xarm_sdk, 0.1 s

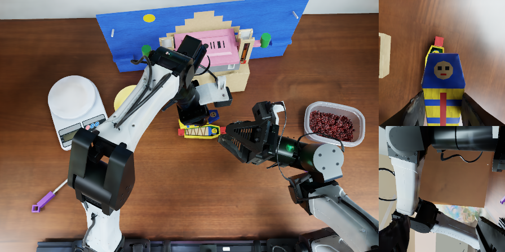R 235 -34 279, 24 96 16, 4 15 -99, 60. L 335 16 131, -10 -34 -94, -96 -22 18, 37. Camera 29 38 895, 35 1 -94, -1 -100 -1
right.set_servo_cartesian([235.0, -33.9, 278.9, -81.1, -0.4, -13.8])
right.set_gripper_position(537)
left.set_servo_cartesian([334.9, 15.9, 131.1, 169.1, -17.5, -73.9])
left.set_gripper_position(333)

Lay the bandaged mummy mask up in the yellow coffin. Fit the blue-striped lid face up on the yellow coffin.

right.set_servo_cartesian([235.3, -33.9, 279.1, -81.0, -0.4, -13.8])
left.set_servo_cartesian([335.8, 28.0, 74.2, 180.2, -5.1, -87.5])
left.set_gripper_position(0)
